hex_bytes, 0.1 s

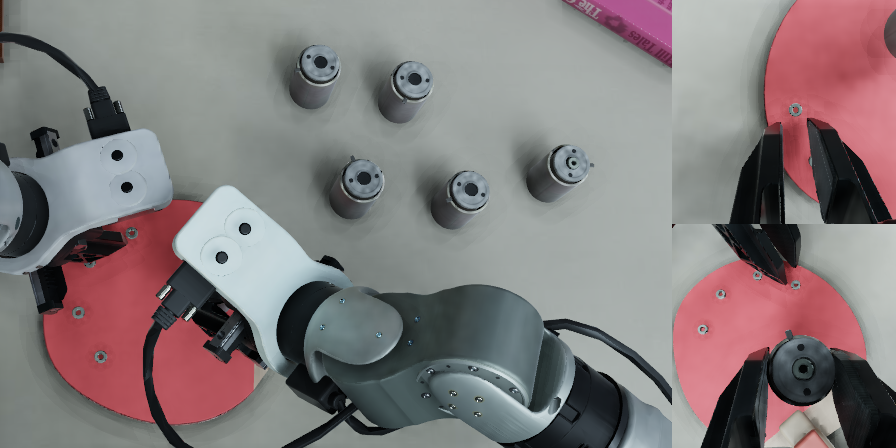R 28 661 131, -52 76 38, 60 0 80, 32. L -34 701 171, 48 87 15, 31 0 -95, 13. Camera 733, 16 96 25, 99 -16 0

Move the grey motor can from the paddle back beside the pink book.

80B7FF7ED800800800B07800800800800800800D6D
